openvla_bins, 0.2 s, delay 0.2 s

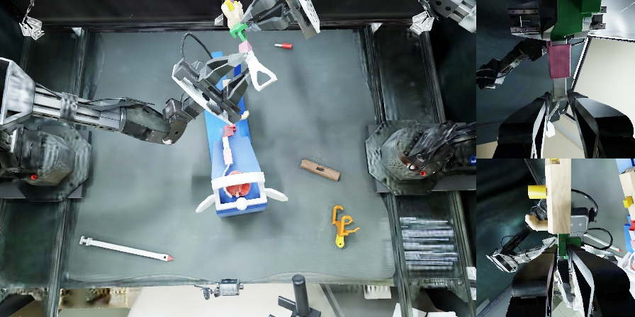R 17 -246 549, -81 23 54, 57 54 62, 8. L 16 -161 514, 73 -50 -47, -68 -48 -55, 18. Camera 812, 1 -25 -97

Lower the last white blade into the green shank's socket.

128 128 128 128 128 128 0 128 128 128 128 128 128 0
